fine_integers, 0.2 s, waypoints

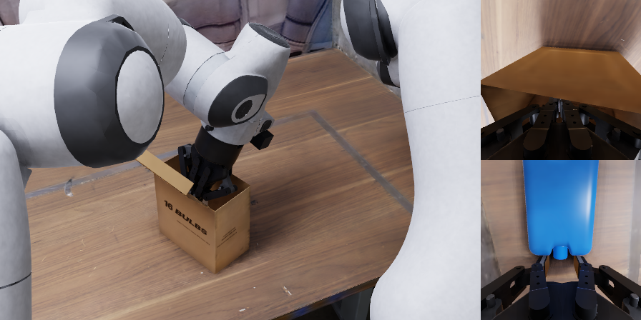R 469 -655 22, 0 1 -100, 9 100 1, 38. L 504 -125 104, 11 36 -92, -91 -33 -24, 3. Camera -221 134 806, 70 -34 -63, -43 -90 0
46862,-65526,2180,-1477,-31340,-87,3817,50444,-12529,10425,-22913,15422,1556,288

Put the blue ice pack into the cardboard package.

47057,-65620,2278,-1490,-31332,-56,3812,50444,-12529,10425,-22913,15422,1556,44
